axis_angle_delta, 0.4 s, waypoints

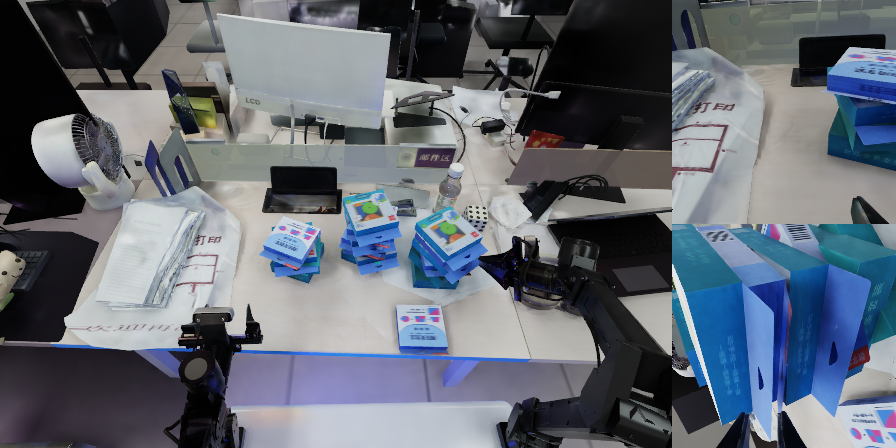R 340 -280 166, 59 67 -44, -40 -23 -89, 14. L 244 313 142, 99 5 -15, 4 -100 -7, 88. Camera -99 62 858, 63 1 -77, -1 -100 -2

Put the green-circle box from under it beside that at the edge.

right position: 1.5 0.9 -0.7; rotation: -0.32 0.55 -0.77 1.3; gripper: 1.5
left position: 0.0 0.0 0.0
